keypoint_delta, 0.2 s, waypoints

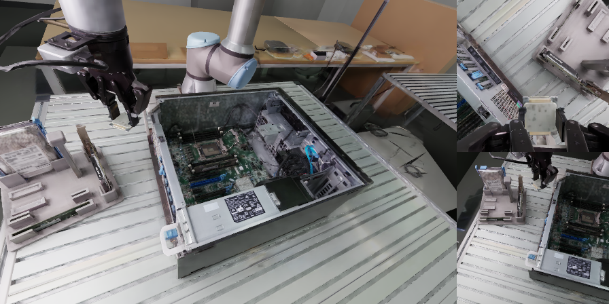R -170 295 338, 1 100 0, -96 1 28, 40. Camera 500, 13 73 67, 98 -18 0

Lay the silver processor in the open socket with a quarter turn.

R522498511461500509539500490
